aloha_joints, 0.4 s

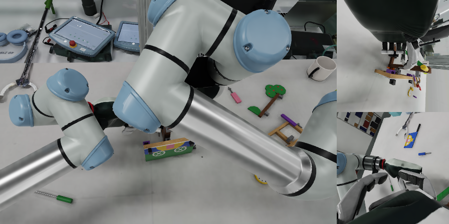R joints 46 -19 87 -286 -96 -13, 594 -16 325, 14 90 -40, 48 -42 -77, 24, tips 24 110 202, 29 146 205, 11 102 144, -14 105 142, -31 108 141. L joints -39 -140 -87 50 107 29, 527 -3 146, -48 -84 -28, 69 -16 -70, 12, tips -28 104 208, -30 132 208, -15 98 148, 10 103 143, 26 109 141. Camera 189 -13 804, 52 -6 -85, -5 -100 4
[-0.688, -2.438, -1.517, 0.864, 1.861, 0.512, 0.13, -0.028, 0.104, 0.208, -0.030, 0.132, 0.208, -0.015, 0.098, 0.148, 0.010, 0.103, 0.143, 0.026, 0.109, 0.141, 0.794, -0.330, 1.526, -4.984, -1.668, -0.231, 0.25, 0.024, 0.110, 0.202, 0.029, 0.146, 0.205, 0.011, 0.102, 0.144, -0.014, 0.105, 0.142, -0.031, 0.108, 0.141]

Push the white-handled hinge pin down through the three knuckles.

[-0.644, -2.479, -1.508, 0.897, 1.813, 0.496, 0.00, -0.028, 0.103, 0.208, -0.030, 0.132, 0.208, -0.015, 0.098, 0.148, 0.010, 0.103, 0.143, 0.026, 0.109, 0.140, 0.861, -0.364, 1.569, -5.001, -1.603, -0.096, 0.32, 0.024, 0.111, 0.202, 0.029, 0.145, 0.204, 0.011, 0.102, 0.144, -0.014, 0.105, 0.142, -0.031, 0.108, 0.141]
